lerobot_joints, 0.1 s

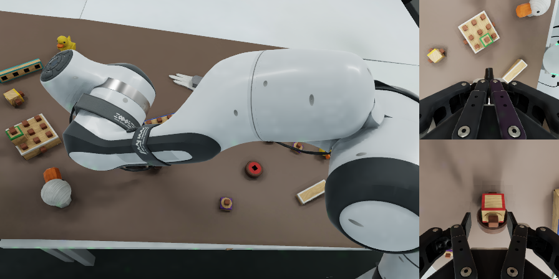R joints 40 30 21 -94 -24 100 -24, 353 58 54, 2 -41 -91, 100 6 -1, 53. L joints -3 -19 14 -128 -9 98 96, 402 471 230, -12 -27 -95, -97 -14 17, 0. Camera 8 11 714, 52 -15 -84, -2 -99 16
{"right_j1.pos": 40.4, "right_j2.pos": 29.6, "right_j3.pos": 20.8, "right_j4.pos": -94.0, "right_j5.pos": -23.6, "right_j6.pos": 100.3, "right_j7.pos": -23.7, "right_grip.pos": 61, "left_j1.pos": -3.1, "left_j2.pos": -19.2, "left_j3.pos": 13.9, "left_j4.pos": -127.6, "left_j5.pos": -9.3, "left_j6.pos": 98.3, "left_j7.pos": 95.8, "left_grip.pos": 0}

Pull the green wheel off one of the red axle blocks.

{"right_j1.pos": 40.1, "right_j2.pos": 30.2, "right_j3.pos": 20.5, "right_j4.pos": -95.5, "right_j5.pos": -24.0, "right_j6.pos": 103.2, "right_j7.pos": -23.5, "right_grip.pos": 61, "left_j1.pos": -3.1, "left_j2.pos": -19.4, "left_j3.pos": 13.9, "left_j4.pos": -127.8, "left_j5.pos": -9.3, "left_j6.pos": 98.4, "left_j7.pos": 95.9, "left_grip.pos": 0}
